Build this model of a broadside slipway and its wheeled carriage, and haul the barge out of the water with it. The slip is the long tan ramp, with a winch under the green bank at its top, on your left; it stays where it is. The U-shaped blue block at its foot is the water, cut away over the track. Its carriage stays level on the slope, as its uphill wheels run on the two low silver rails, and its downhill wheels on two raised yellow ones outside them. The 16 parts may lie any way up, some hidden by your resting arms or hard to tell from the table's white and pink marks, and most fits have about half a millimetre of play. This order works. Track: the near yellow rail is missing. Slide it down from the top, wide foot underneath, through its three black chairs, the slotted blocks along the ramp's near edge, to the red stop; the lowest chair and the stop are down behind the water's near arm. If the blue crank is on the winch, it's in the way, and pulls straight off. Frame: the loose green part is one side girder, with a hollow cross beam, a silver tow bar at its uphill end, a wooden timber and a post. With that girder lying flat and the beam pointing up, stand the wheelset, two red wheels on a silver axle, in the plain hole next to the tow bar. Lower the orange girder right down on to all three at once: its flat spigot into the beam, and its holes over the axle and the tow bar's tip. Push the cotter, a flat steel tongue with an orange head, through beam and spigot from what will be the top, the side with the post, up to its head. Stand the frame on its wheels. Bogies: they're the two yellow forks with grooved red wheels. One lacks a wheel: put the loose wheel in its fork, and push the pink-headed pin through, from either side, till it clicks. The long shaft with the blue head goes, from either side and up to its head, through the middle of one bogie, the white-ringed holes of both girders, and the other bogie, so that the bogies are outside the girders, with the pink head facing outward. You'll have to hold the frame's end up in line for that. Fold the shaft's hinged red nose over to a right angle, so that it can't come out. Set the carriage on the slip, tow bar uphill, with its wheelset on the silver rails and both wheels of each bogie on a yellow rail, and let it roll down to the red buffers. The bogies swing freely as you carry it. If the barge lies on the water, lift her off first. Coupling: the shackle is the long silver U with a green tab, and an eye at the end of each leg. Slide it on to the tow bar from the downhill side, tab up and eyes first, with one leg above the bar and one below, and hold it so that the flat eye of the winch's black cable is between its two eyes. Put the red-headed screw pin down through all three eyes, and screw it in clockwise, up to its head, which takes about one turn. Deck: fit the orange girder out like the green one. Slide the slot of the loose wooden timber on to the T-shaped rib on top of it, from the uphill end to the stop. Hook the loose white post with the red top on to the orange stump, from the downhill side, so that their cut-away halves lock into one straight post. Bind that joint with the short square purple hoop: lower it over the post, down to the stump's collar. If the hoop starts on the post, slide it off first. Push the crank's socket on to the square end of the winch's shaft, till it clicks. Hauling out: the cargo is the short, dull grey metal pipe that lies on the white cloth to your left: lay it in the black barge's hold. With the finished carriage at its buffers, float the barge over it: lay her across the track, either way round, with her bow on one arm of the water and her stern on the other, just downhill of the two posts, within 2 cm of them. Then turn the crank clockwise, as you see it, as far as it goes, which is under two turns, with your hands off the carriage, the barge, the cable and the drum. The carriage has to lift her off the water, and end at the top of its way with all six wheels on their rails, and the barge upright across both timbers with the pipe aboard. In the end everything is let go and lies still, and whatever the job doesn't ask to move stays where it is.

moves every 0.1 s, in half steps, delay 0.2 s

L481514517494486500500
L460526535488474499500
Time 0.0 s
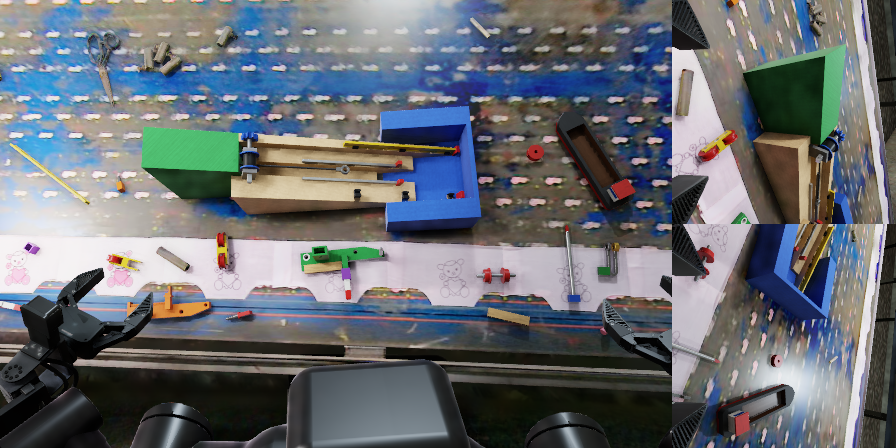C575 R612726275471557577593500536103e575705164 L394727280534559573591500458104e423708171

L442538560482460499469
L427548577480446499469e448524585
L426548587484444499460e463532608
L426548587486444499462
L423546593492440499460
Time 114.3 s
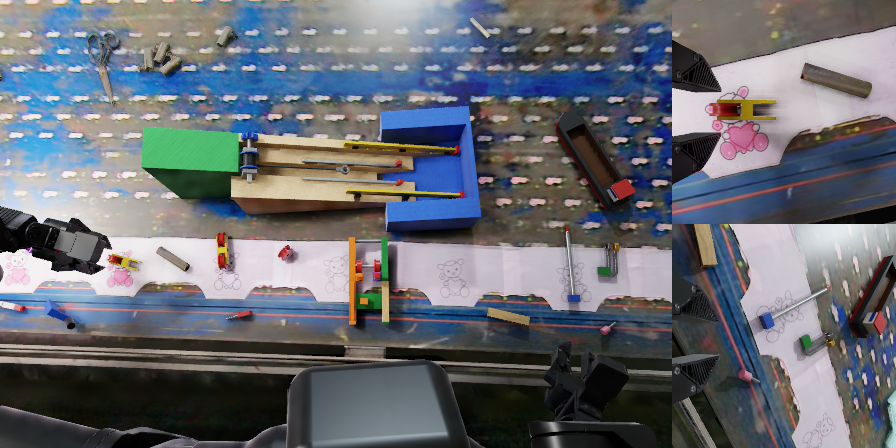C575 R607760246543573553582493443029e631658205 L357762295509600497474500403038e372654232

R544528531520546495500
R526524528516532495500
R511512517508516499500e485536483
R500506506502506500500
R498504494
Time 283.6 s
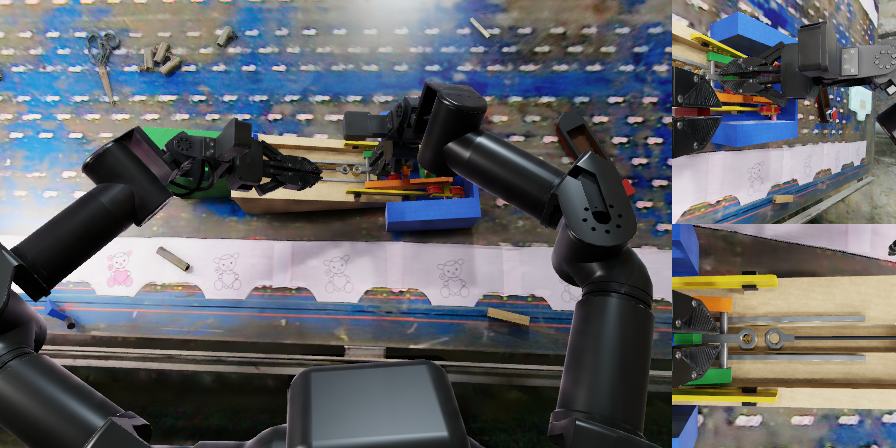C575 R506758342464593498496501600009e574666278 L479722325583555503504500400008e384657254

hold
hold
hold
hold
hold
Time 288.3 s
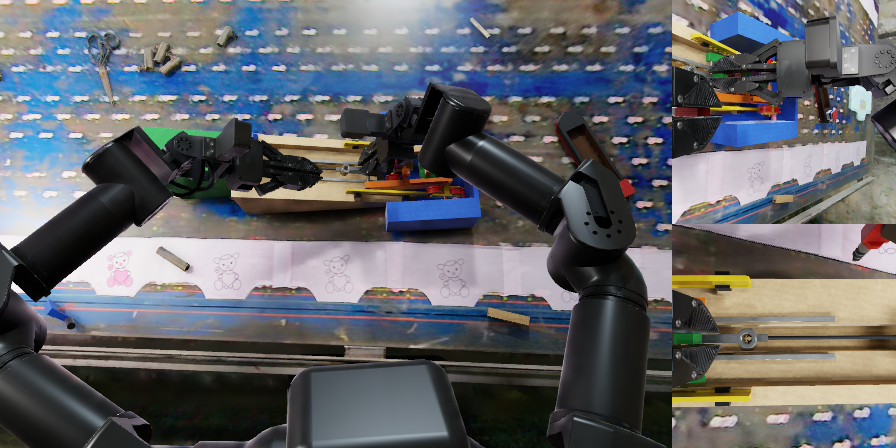C575 R500756342458591498496501600009e574668278 L479722325583555503504500400008e385658256

L553536542
L566544555
L571546553
L569542549
L552532536e556538532
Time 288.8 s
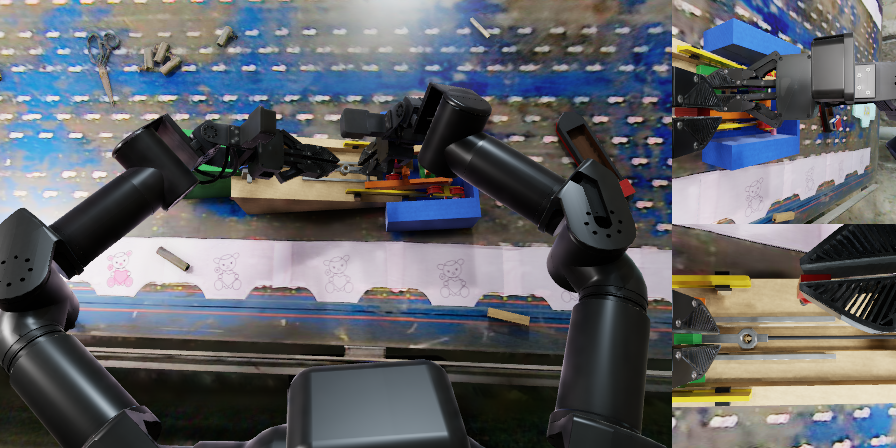C575 R500756342458591498496501600009e574668278 L490731336583556503504500400008e394663264

L539522523e541532519
L519512511
L508504503
hold
hold
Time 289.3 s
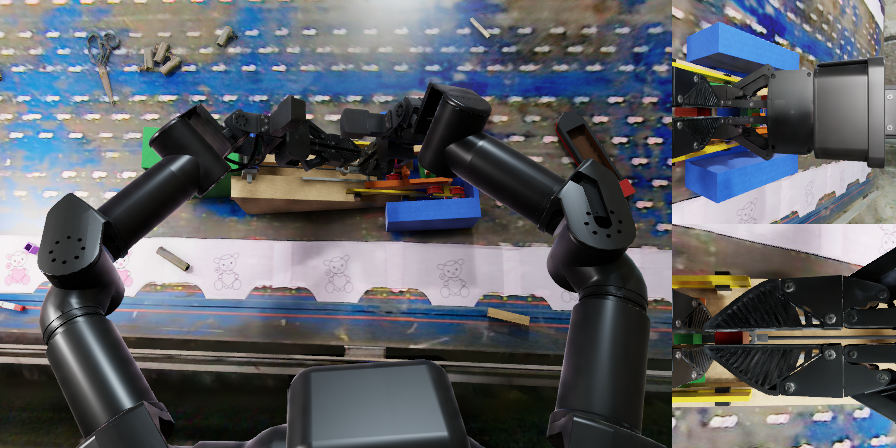C575 R500756342458591498496501600009e574668278 L498736341583556503504499400008e404669270

hold
L496512502
L492526499502500498494
L494522498
L498512496
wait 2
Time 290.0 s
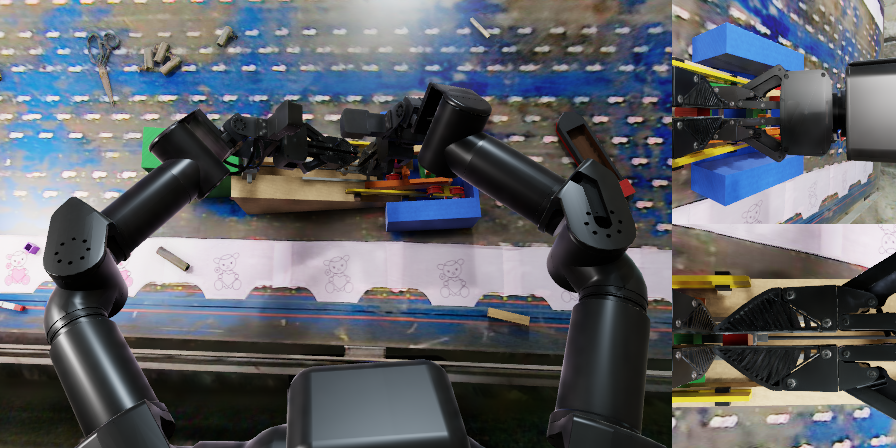C575 R500756342458591498496501600009e574668278 L496739342584555504504500400008e405671270

hold
hold
hold
L502502498
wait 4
L500502500
L500506500
L498508500
L496510500
L496508502
L496508502
L496508500
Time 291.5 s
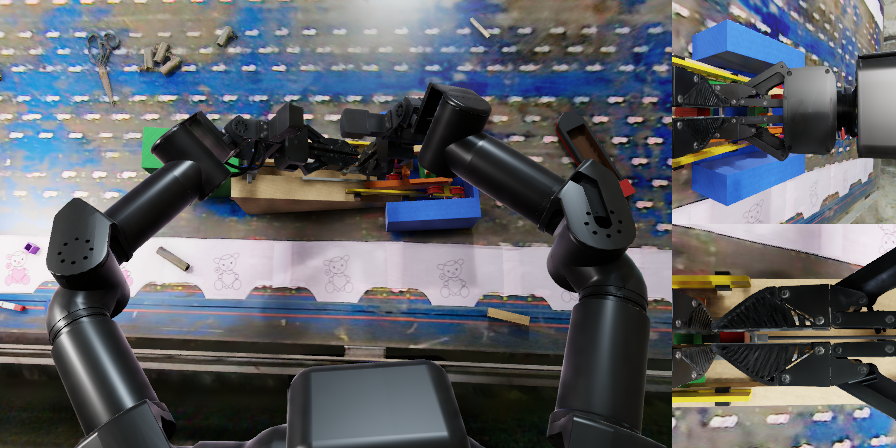C575 R500756342458591498496501600009e574668278 L497741341584555504504501400008e405671270

L494510500
L492512501
L492514501
L500500500500500500494
hold
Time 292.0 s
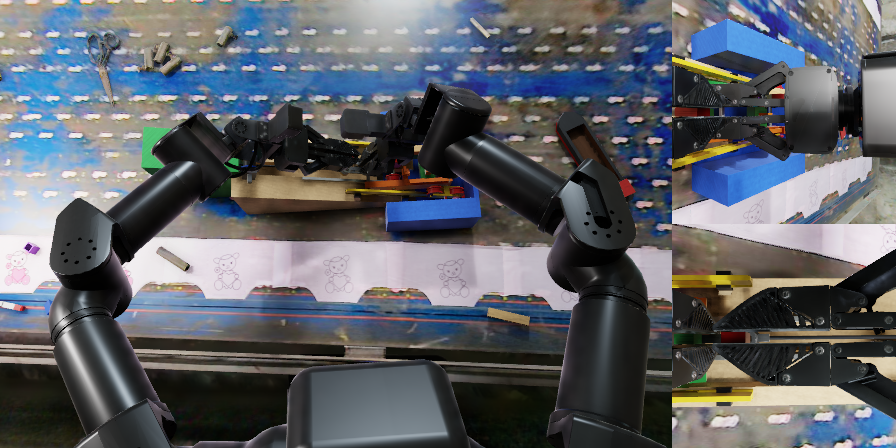C575 R500756342459591498496501600009e574668278 L497741341584554503503501400008e406672270

hold
hold
L500494502
L502486502
L502488502
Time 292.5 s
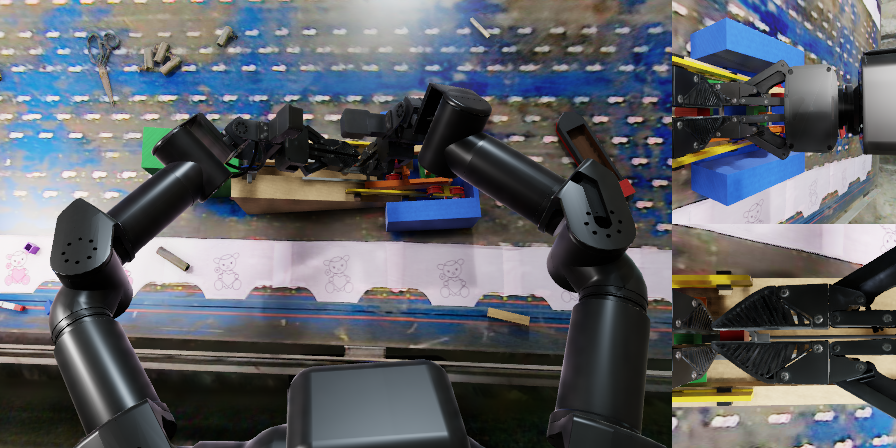C575 R500756342459591498496501600009e574668278 L497741341584554503503501400008e406672270

L502492502
L502494502
L502494504
L502496502
L500496502
L500496502
L500496502
L500496502
L502496502
L500496502
L500496502
L500496502
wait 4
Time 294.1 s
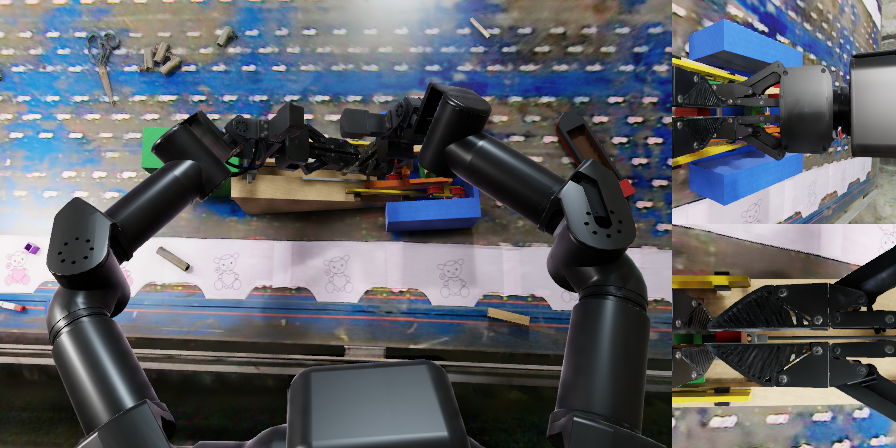C575 R500756342458591498496501600009e574668278 L497739341584554503503501400008e405671270

hold
L498500502
L496500504498498502494
L496500504
hold
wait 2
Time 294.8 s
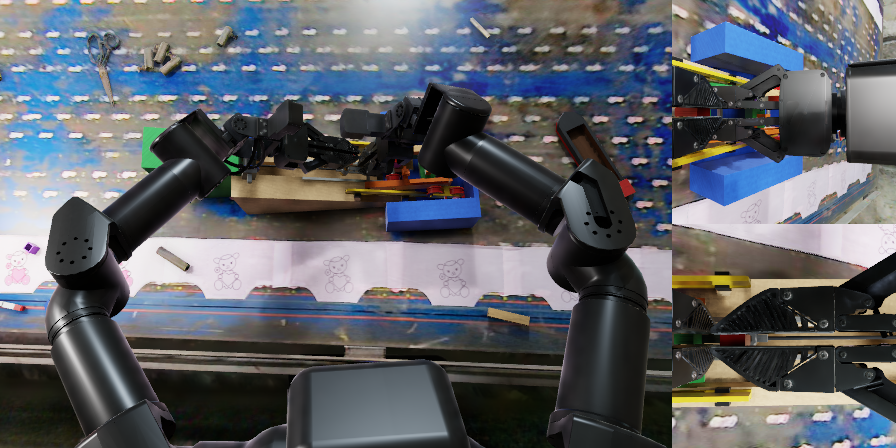C575 R500756342458591498496501600009e574668278 L497739342584554503504500400008e405671270

hold
L500502498
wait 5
L500504498
L498506498
L498508500
L496510500
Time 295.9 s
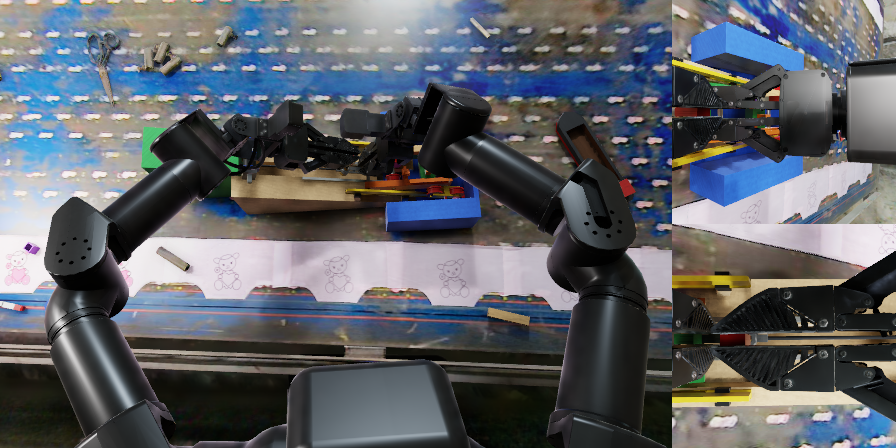C575 R500756342458591498496501600009e574668278 L497739341584555504504500400008e405671270

L498510498
L500510496
L498510498
L498512498
L496514498
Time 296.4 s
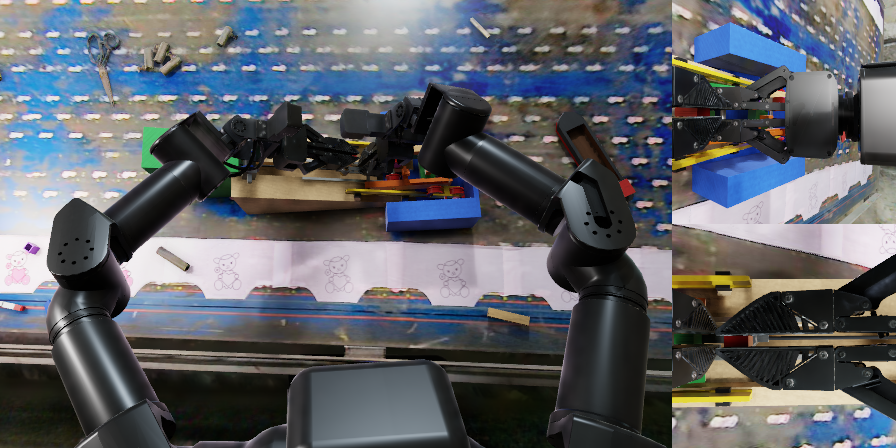C575 R500756342459591498496501600009e574668278 L496740342584554504505500400008e405672270

L494516498
L500500500500500500494
hold
hold
hold
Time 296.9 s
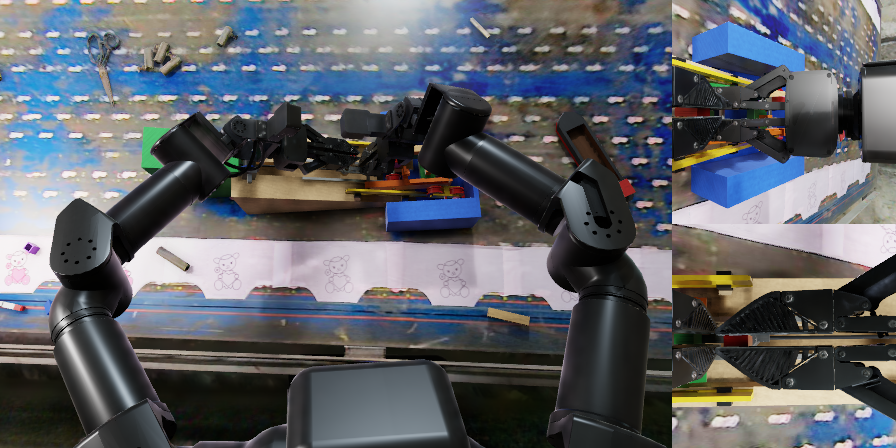C575 R500756342459591498496501600009e574668278 L497741342584554504504500400008e406672270

hold
L496504500
L494504498
L494508498
L494510500
L494514500
L494516500
L492518499
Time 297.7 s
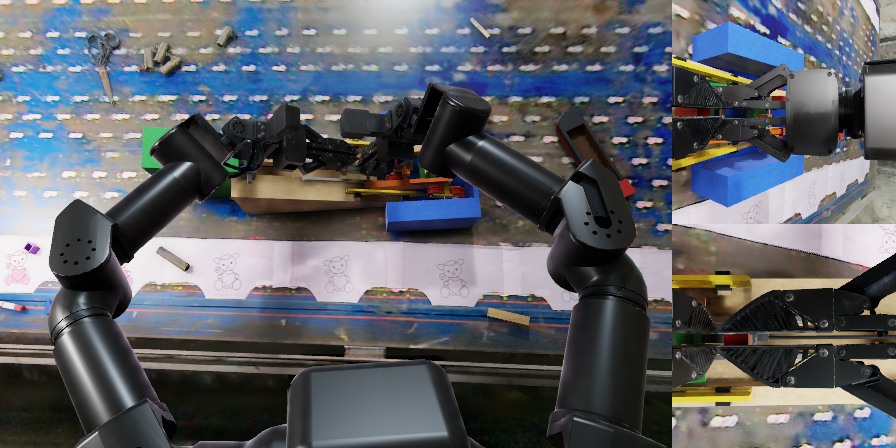C575 R500756342459591498496501600009e574668278 L496741342585553504504501400008e405672269

L492520497
L500500500500500500494
hold
hold
hold
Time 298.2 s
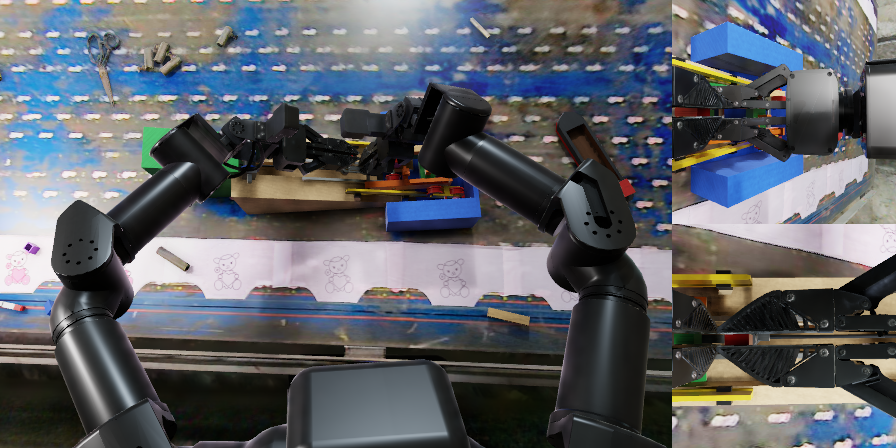C575 R500756342459591498496501600009e574668278 L496741342585552504504501400008e406673269

L498504500
L496506498
L494508498
L494512500
L494514500
L494516500
L500500500500500500494
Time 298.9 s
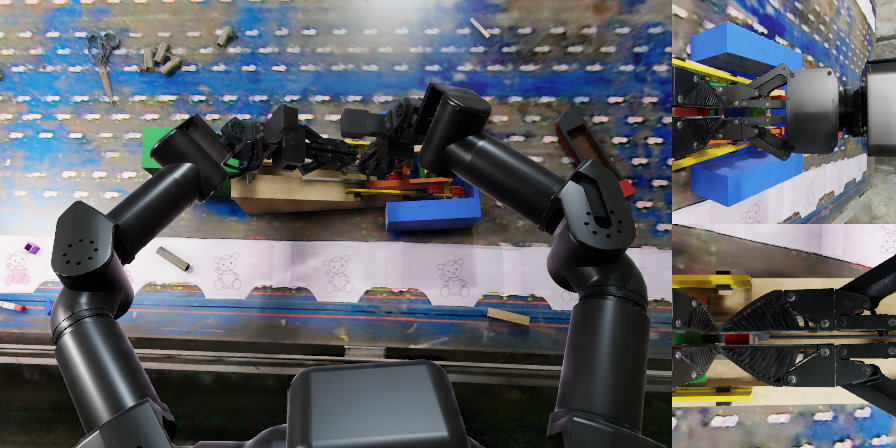C575 R500756342459591498496501600009e574668278 L496741341586552503503501400007e406673269

hold
hold
hold
hold
L498504500
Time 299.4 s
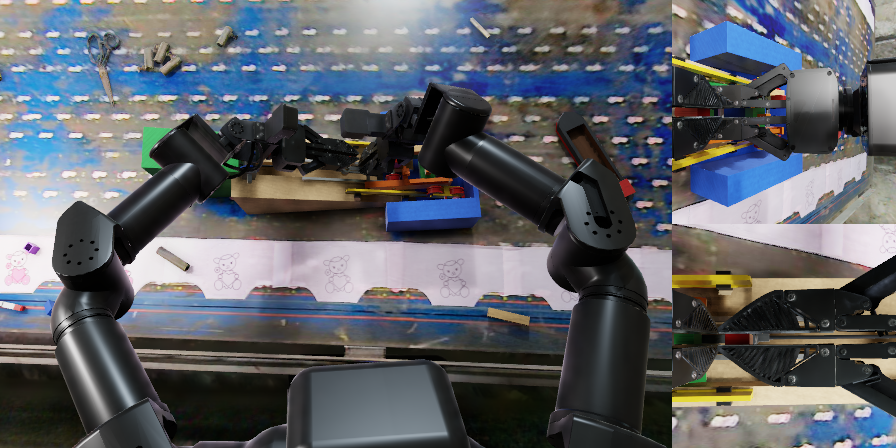C575 R500756342459591498496501600009e574668278 L496741341586551503503501400007e406673269

L496506498
L496508498
L494512500
L494514500
L494516500
L500500500500500500494
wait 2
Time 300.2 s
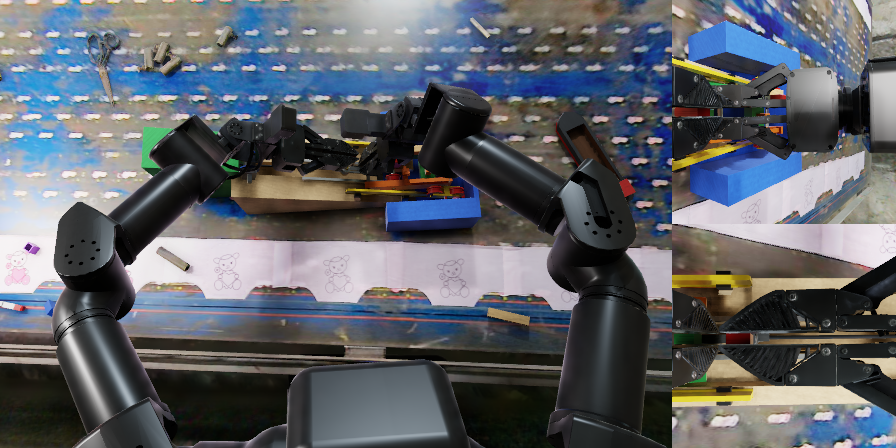C575 R500756342459591498496501600009e574668278 L496741341586551503503502400007e406674269

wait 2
L498504500
L498508500
L496510500
L496510500
L498510500
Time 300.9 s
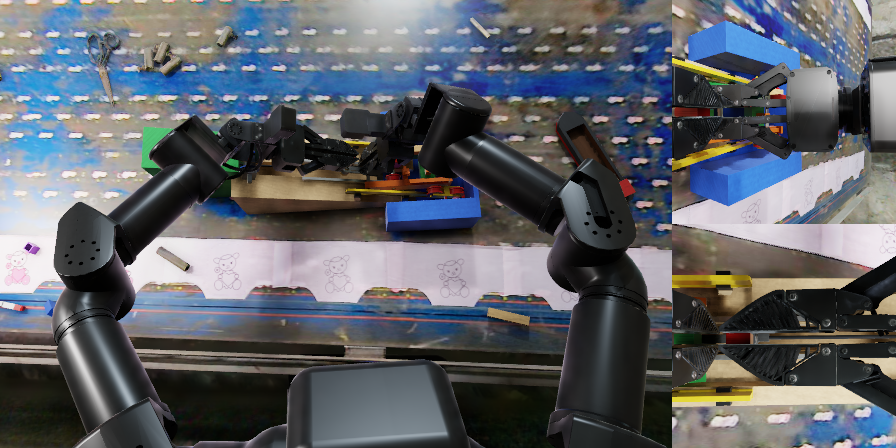C575 R500756342459591498496501600009e574668278 L496741341586550503503502400007e406674269

L498510500
L498510500
L496510500
L496508500
L498508500
L498508500
L496508500
L496508500
L498508500
L498508500
L496508500
L496508500
L496508500
L496508500
L496508500
L498510500
L498510500
L498510500
L498510500
L498510498
L498508498
L498508496
L496508496
L496508496
L496508498
L494508498
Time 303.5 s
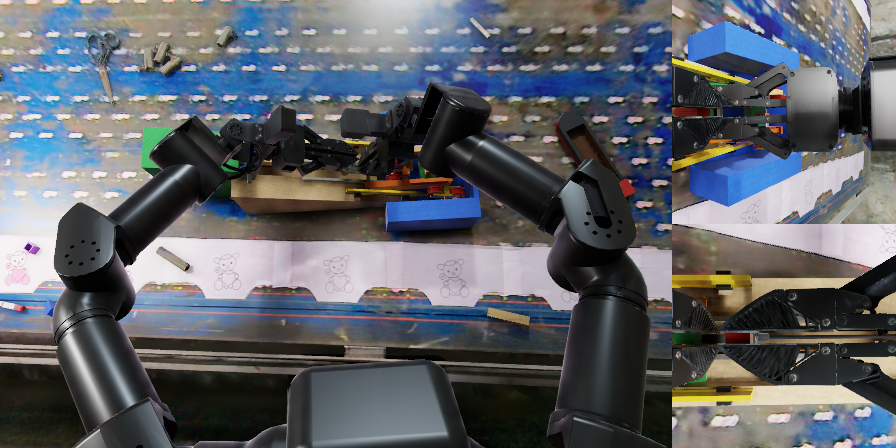C575 R500756342459591498496501600009e574668278 L496741341586550504503502400007e406674269

L494508498
L494508500
L494508500
L494508502
L496508502
L496508504
L496508504
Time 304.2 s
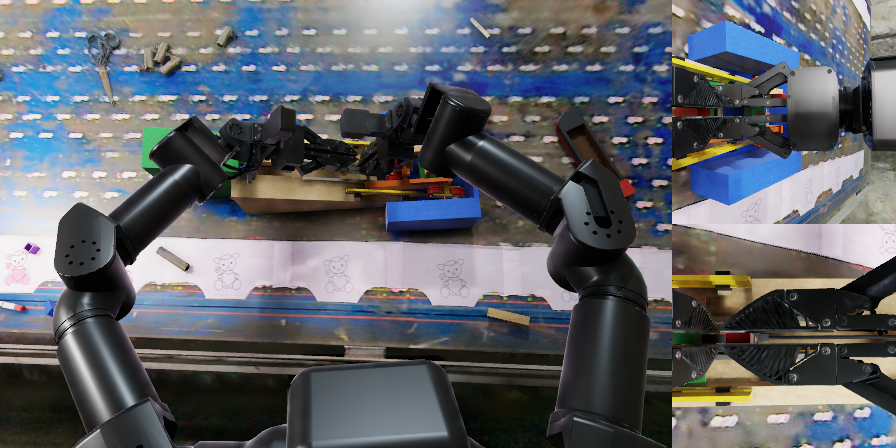C575 R500756342458591498496501600009e574668278 L496741341586550503502502400007e406674269

L496508504
L498508504
L498508504
L498508502
L498504500
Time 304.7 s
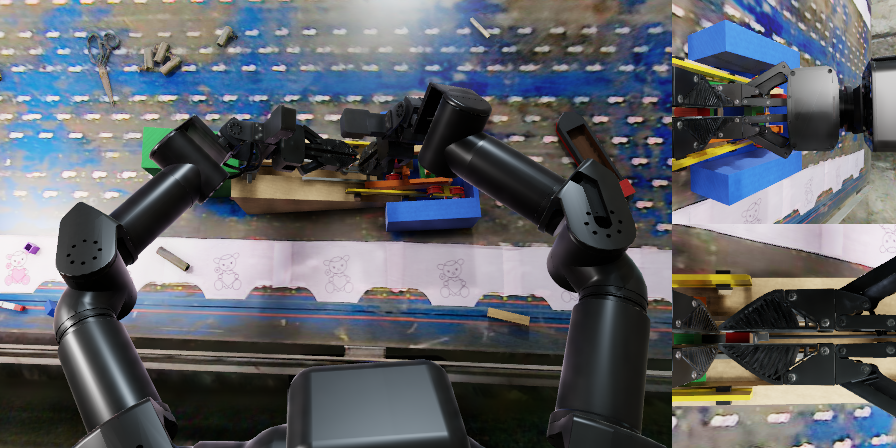C575 R500756342458591498496501600009e574668278 L496742341586551503502501400007e406674269

hold
L498506498
L496508500
L496508500
L496508498
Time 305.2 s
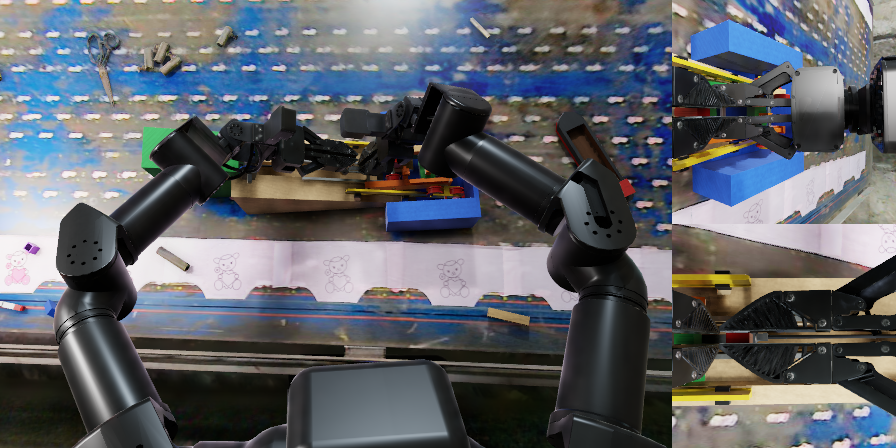C575 R500756342458591498496501600009e574668278 L496742341586550503503502400007e406674269

L496508498
L496508498
L496510498
L496510498
L496510498
L496510498
L496510498
L496510498
L496510498
L496510498
L496510498
L496510498
L500500500
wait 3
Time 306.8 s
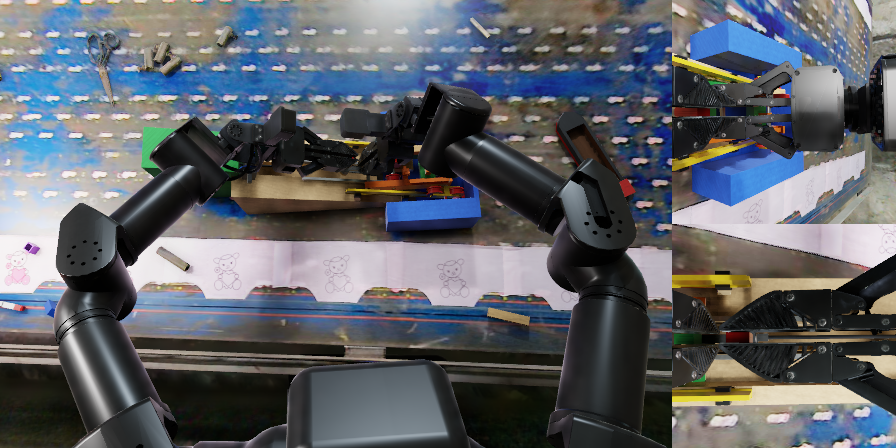C575 R500756342458591498496501600009e574668278 L496742341586551503503501400007e406675269

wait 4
L498504500
L498506500
L496508500
L496512500
L494514502
L500500500500500500494
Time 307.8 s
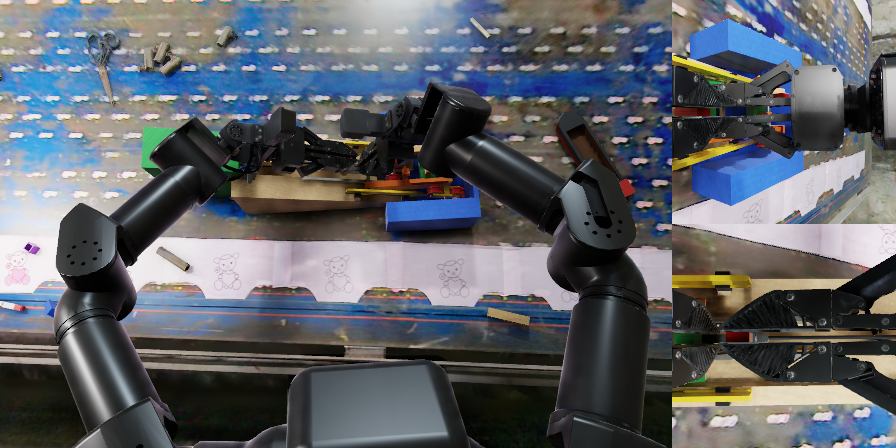C575 R500756342458591498496501600009e574668278 L496742341587550503502502400007e406675269

hold
hold
hold
hold
L500498500
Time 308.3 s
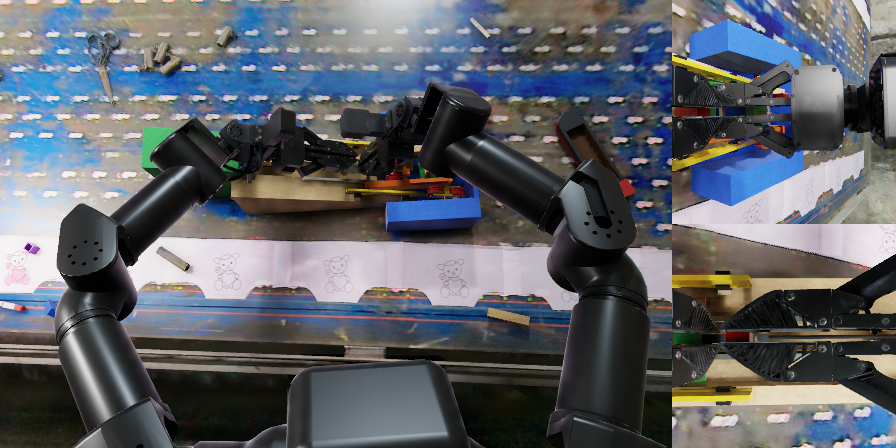C575 R500756342459591498496501600009e574668278 L496742341587550503502502400007e406675269

L500496500
L502496500
L502496500
L502496500
L502496500
L504496500
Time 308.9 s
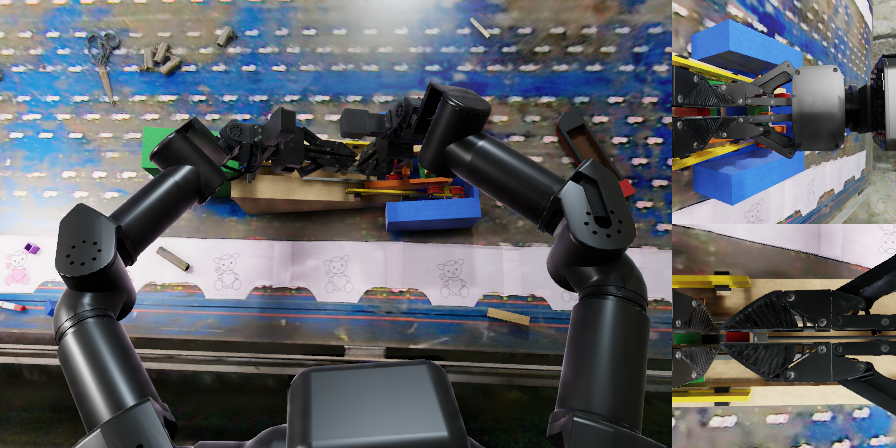C575 R500756342458591498496501600009e574668278 L496742341586550503503502400007e406675269

L504496500
L504496500
L504496500
L504496500
L504496500
L504496500
L502496500
L502496500
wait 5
L500502500
L498504500
L498508500
L498510502
L496512502
L500500500
L500500500500500500494
hold
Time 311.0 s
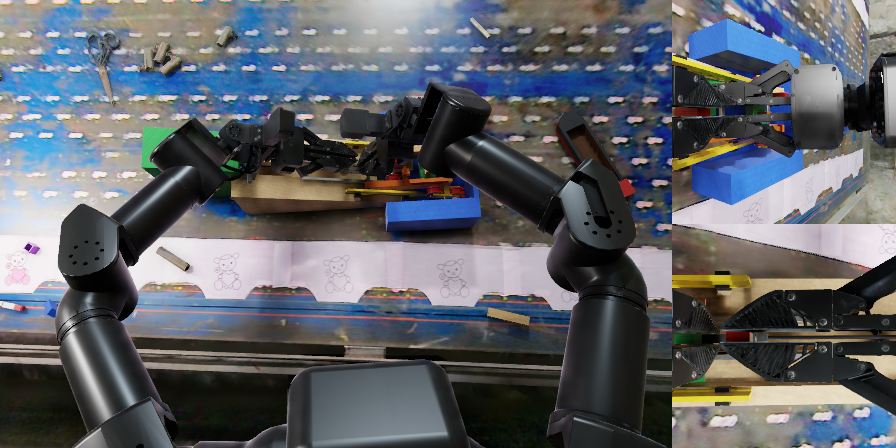C575 R500756342458591498496501600009e574668278 L496742341587550503502502400007e407675269

hold
L498504500
L496506498
L496510498
L494512500
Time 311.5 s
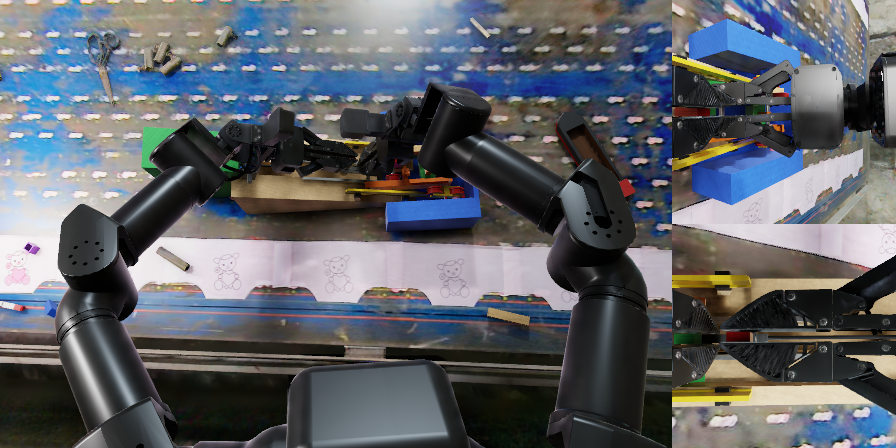C575 R500756342458591498496501600009e574668278 L496742341587549503502502400007e407675269

L496512500
L494514500
L500500500500500500494
hold
hold
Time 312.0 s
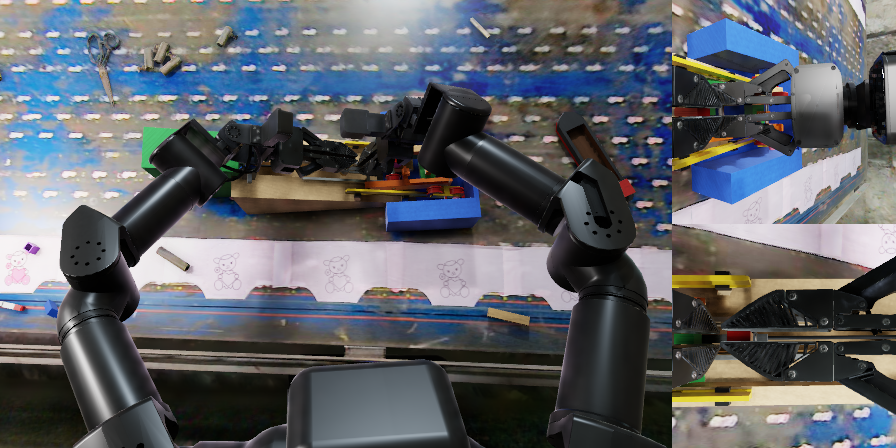C575 R500756342458591498496501600009e574668278 L496742341587548502501503400007e407676269

hold
L500498500
L502496500
L500496500
hold
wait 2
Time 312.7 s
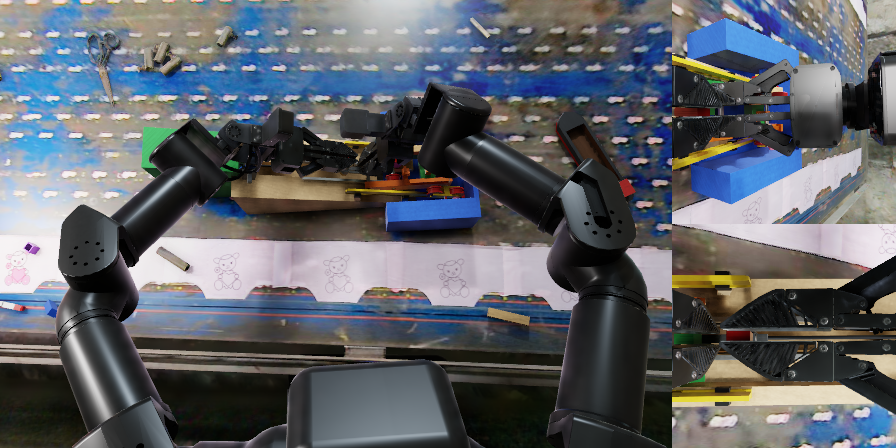C575 R500756342458591498496501600009e574668278 L496741341587549503501503400007e406675269

R498500500 L502498500500500502494
R498500498 L502500500498498504494
L502500500498498506494
L500500500498498506494
L500500502498496504494
L500500502498496504494
hold
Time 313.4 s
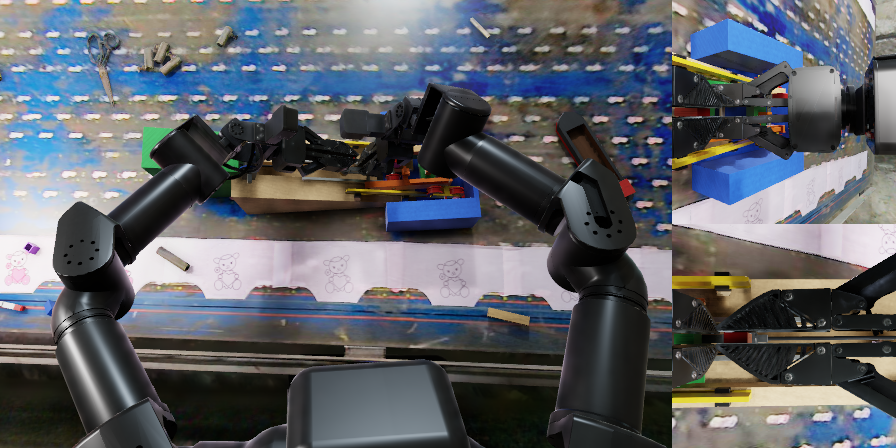C575 R500756342458591498496501600009e574668278 L496741341585552503504501400007e406673269

hold
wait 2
L498506500
L498508500
L496510500
L496512498
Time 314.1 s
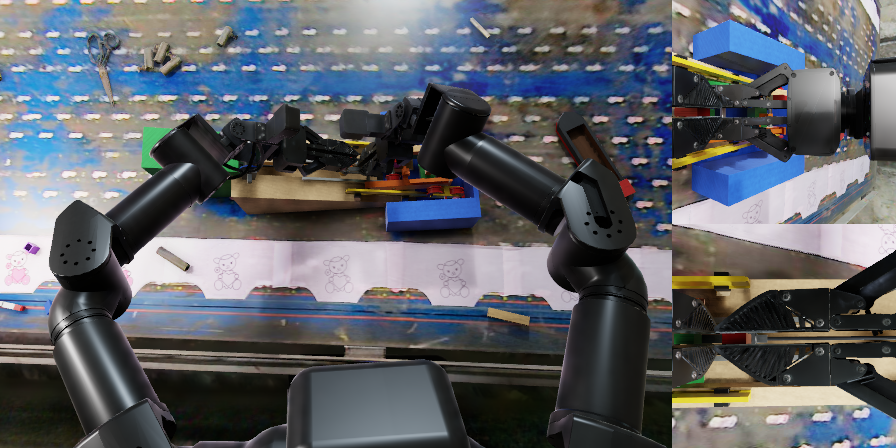C575 R500756342458591498496501600009e574668278 L496741341585553504504500400007e405673269

L496512498
L496512500
L496512500
L498512498
L496512498
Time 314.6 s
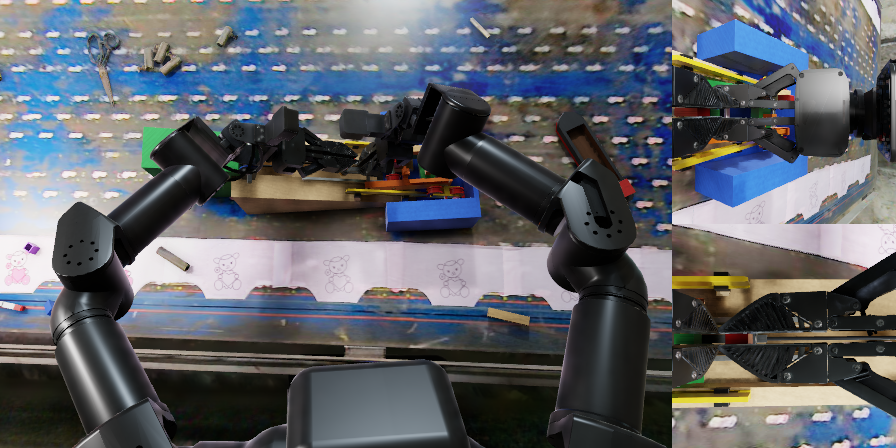C575 R500756342458591498496501600009e574668278 L495743341585553504505500400007e406674269

L496514500
L496516500
L500500500
L500500500
hold
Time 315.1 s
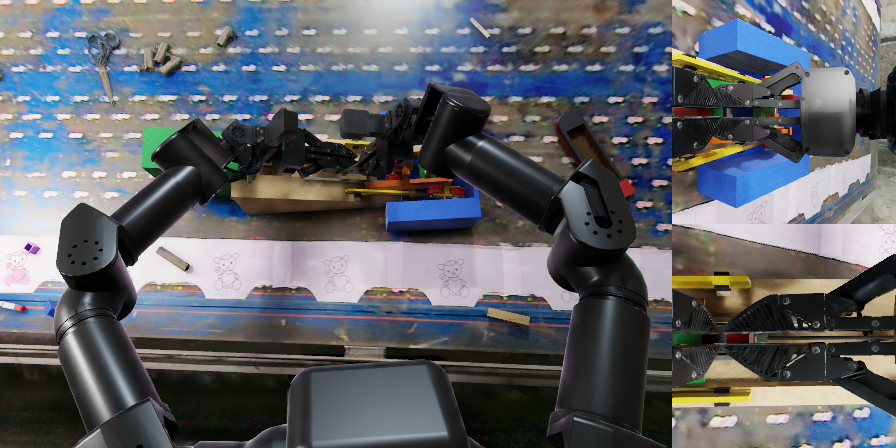C575 R500756342458591498496501600009e574668278 L495744341585553504504500400007e406674269

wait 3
L500502498
L498504498
L498504498
L498506498
L498508498
L496510498
L496512500
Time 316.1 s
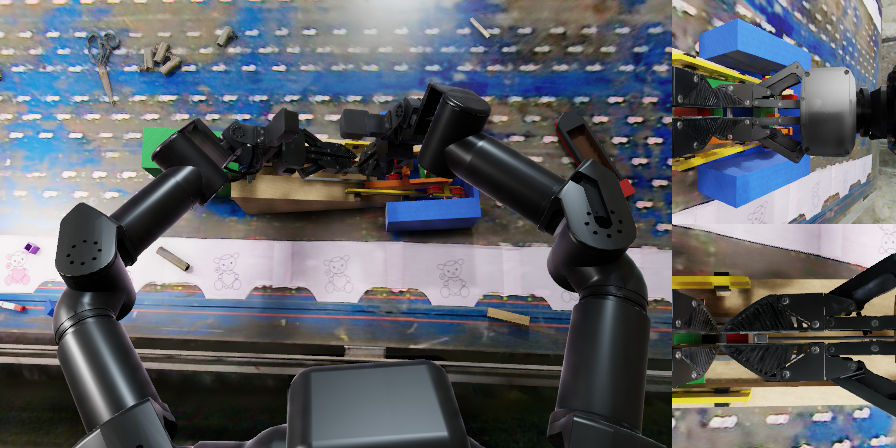C575 R500756342458591498496501600009e574668278 L495744341585553504504501400007e406674269

L500500500
L500500500500500500494
hold
hold
hold
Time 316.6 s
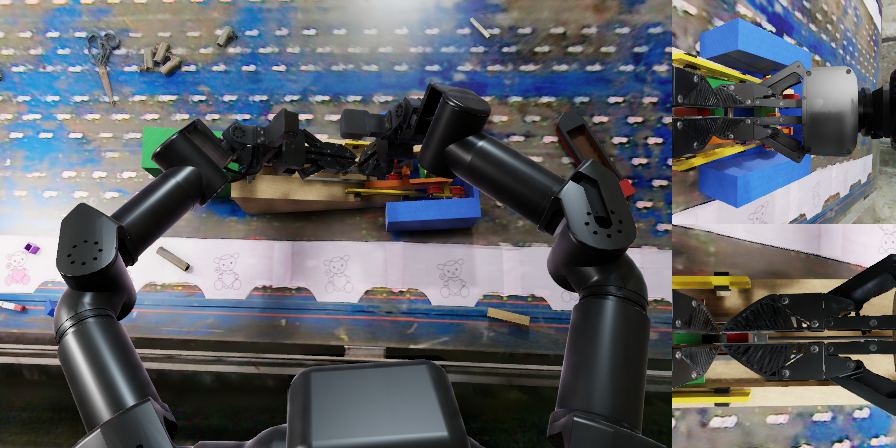C575 R500756342458591498496501600009e574668278 L495744341585553504504501400007e406674269

hold
R500500500500500500523 L500500500500500500524
R500500500500500500523 L500500500500500500524
R502500502500500500519 L500500500500500500520
R502500502502500500508 L502498500500500500508
hold
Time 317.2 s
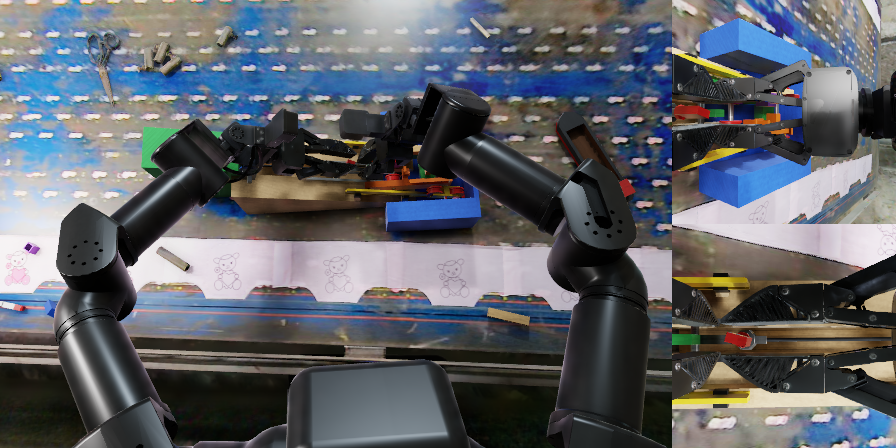C575 R500756341458591497496501600029e574668278 L495745341585553504504501400028e406675269

R504500504
R508502507
R508502507
R508500505
R506500504
R506500506 L478488499
R506500506 L458476497
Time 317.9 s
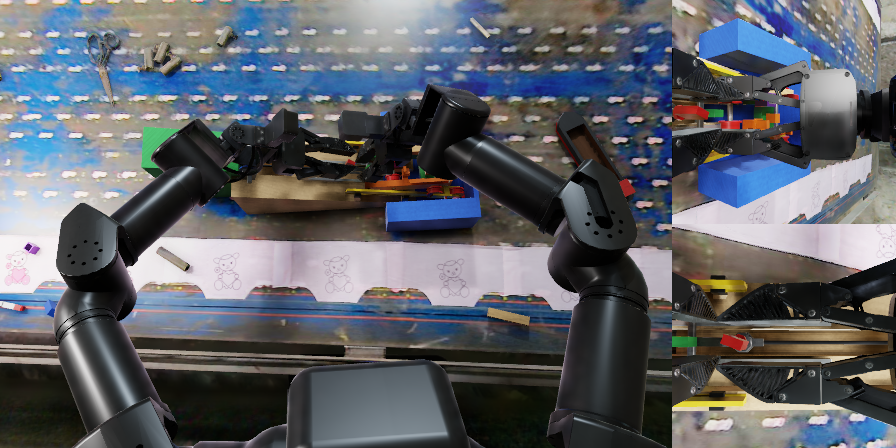C575 R499756341458591497495501600030e574668278 L495744341585553504504501400030e405674268

R506500506 L444468500
R506500506 L444466500
R506500506 L456474499
R506500506 L468480500
R504500504 L484490499
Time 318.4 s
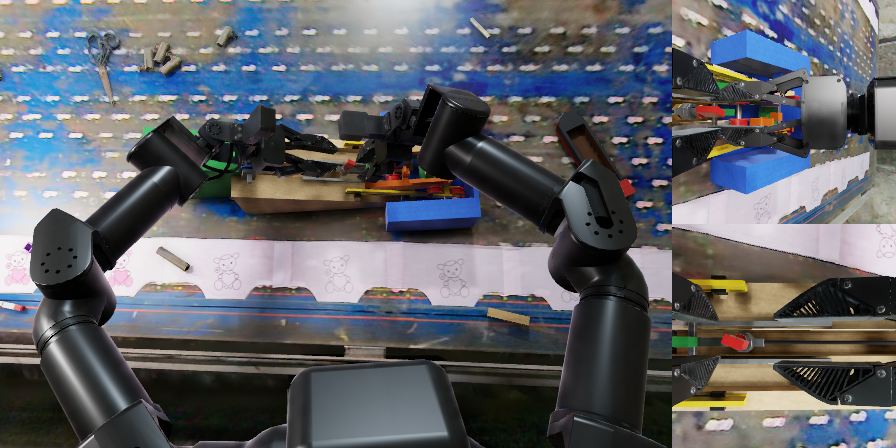C575 R499756341458591497495501600030e574668278 L484738341585553504504501400030e400671266

R504500504 L494496500
hold
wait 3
R512478501 L481496479506488500500
R522456501 L463492455512476503500
R526440504 L433494423516464505500
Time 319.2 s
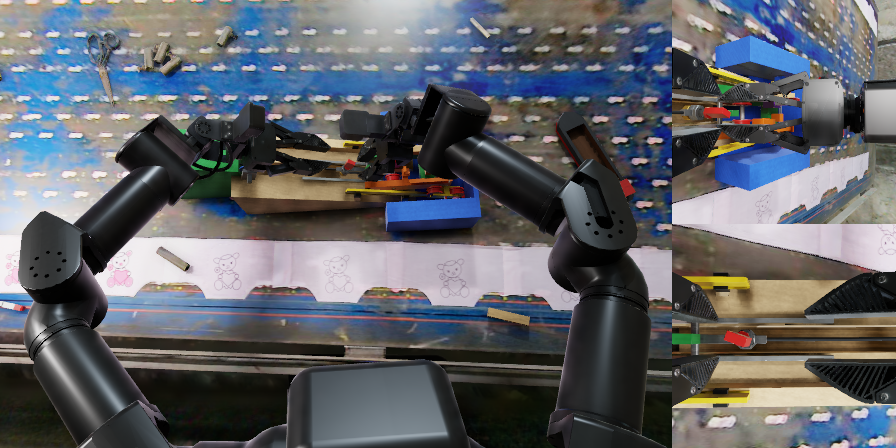C575 R500755341458591498496500600030e576667278 L483736340585552508508503400030e393668259

R524438504500500500500 L422490406520454503500
R518452503 L413490390520450501500
R514464503 L412492384520448501500
R502482498506486498500 L412490382516444499500
R492490499512472497500 L414492380514444495500
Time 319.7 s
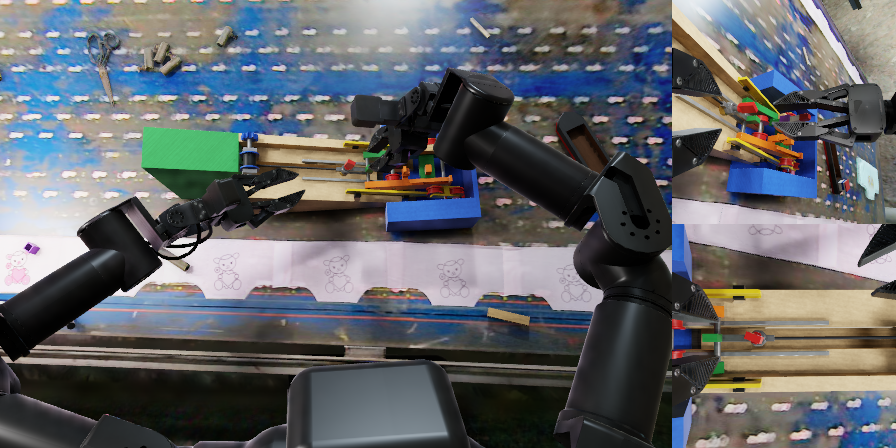C575 R506743342458591498496500600030e581662277 L464731320571548552547524415030e373658230

R484496497520456495500 L414494380496452494500
R480496497524448494500e494506502 L414500378479458491500
R480496495524444494500e488508503 L412490386462482495500e515384399
R474498492522446496500 L414494384448506498500e532362410
R480502495520448493500 L424492413458514503500
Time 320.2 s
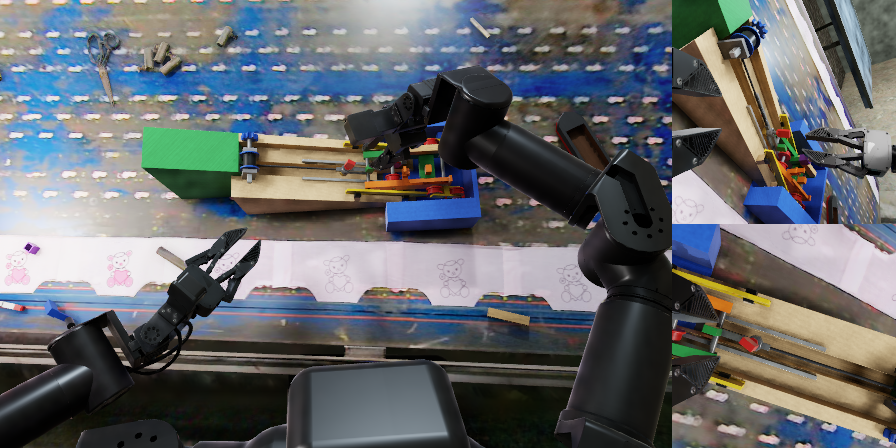C575 R503741342463593500458483589030e580661278 L444728292551550570575514436030e370642200

R480498497520448493500 L440496440472510504500
R482496499520450493500 L470496474488506503500
R482496499520450493500 L484500495
R482494501519450493500
R482494503519452493500
